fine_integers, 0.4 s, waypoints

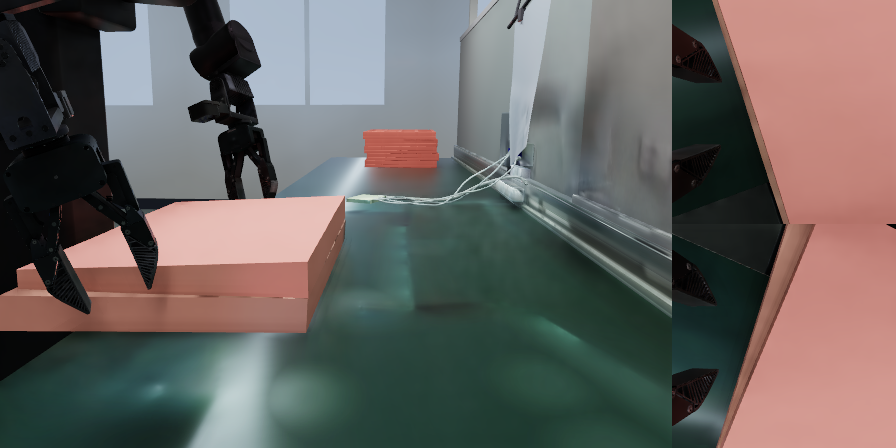R 31 -298 61, 24 25 -94, 87 37 32, 59. L 34 307 60, 25 -25 -94, -90 30 -32, 59. Camera 314 -853 239, -10 98 -18, 100 10 0
3103,-29794,6055,16477,25443,5312,5875,3399,30677,6029,-17307,24815,-5402,5903

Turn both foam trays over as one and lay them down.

401,-29759,6522,12043,26692,7888,7342,757,30436,6525,-12603,26316,-7936,7416
